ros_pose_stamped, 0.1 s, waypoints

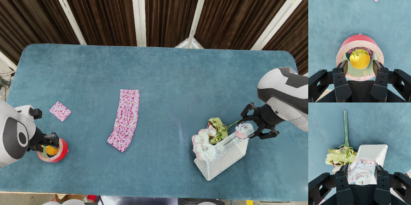R 330 -390 121, -21 31 -93, -83 -56 1, 45. L 255 361 68, -16 -7 -98, 25 -97 3, 50. Camera 154 -39 846, 35 0 -94, 2 -100 1
right_pose: {position: {x: 0.3299, y: -0.3897, z: 0.1214}, orientation: {x: -0.866, y: 0.463, z: 0.170, w: 0.087}}
right_gripper: {position: 0.0447}
left_pose: {position: {x: 0.2545, y: 0.3611, z: 0.0678}, orientation: {x: 0.988, y: 0.123, z: -0.085, w: 0.027}}
left_gripper: {position: 0.0502}

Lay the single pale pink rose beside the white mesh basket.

right_pose: {position: {x: 0.3299, y: -0.3897, z: 0.1314}, orientation: {x: -0.867, y: 0.461, z: 0.167, w: 0.087}}
right_gripper: {position: 0.0046}
left_pose: {position: {x: 0.2545, y: 0.3611, z: 0.0778}, orientation: {x: 0.988, y: 0.123, z: -0.087, w: 0.032}}
left_gripper: {position: 0.0497}
